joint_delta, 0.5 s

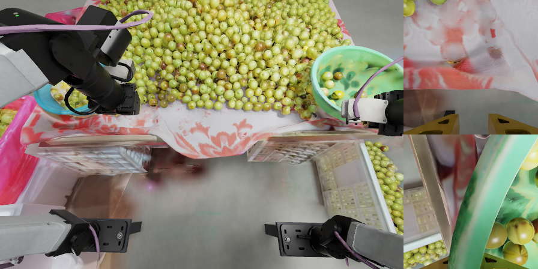R joints -24 81 62 -48 -1 -108, 299 -438 513, 38 -13 -92, 92 -7 39, 8. L joints -24 89 80 -69 -6 -23, 298 198 544, 24 2 -97, 1 -100 -1, 18. Camera 54 2 923, 42 1 -91, 2 -100 -1

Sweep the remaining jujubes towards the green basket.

R487505450583522504492 L500500500500500500499
